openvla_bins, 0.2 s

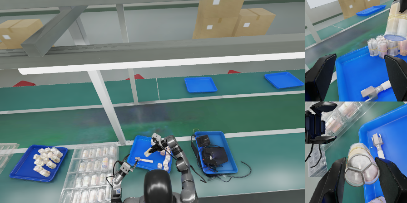R -13 338 959, -81 50 31, 25 -19 95, 35. L -133 384 944, 51 -61 60, 83 54 -16, 60. Camera 1116, -3 -67 -74

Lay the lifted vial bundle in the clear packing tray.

128 128 128 129 129 127 61 150 130 126 151 140 146 188
